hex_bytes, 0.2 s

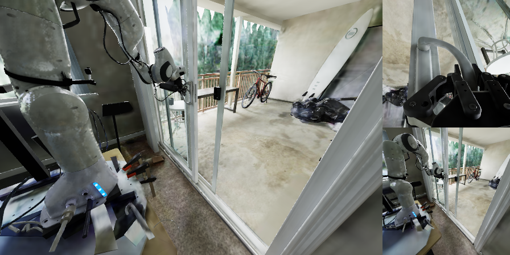R -68 185 929, 27 79 55, -81 -13 58, 26. Camera 437, -1 45 89, 100 3 0

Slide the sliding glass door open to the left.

7FB83680E7F88097E6FFF
